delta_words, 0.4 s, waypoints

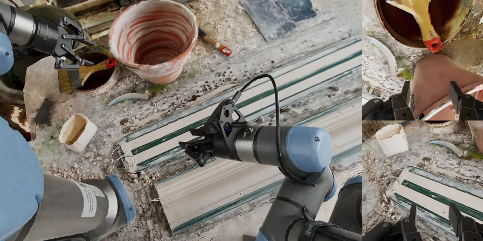R -16 623 200, -70 66 29, 54 22 81, 42. L -297 591 451, 50 84 22, 5 -28 96, 52. Camera 767, -5 93 37, 100 6 0

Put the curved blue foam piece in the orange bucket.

R right 0 open 1 L right 86 down 121 near 51 tipnear 15 ccw 2 tipright 1 close 1
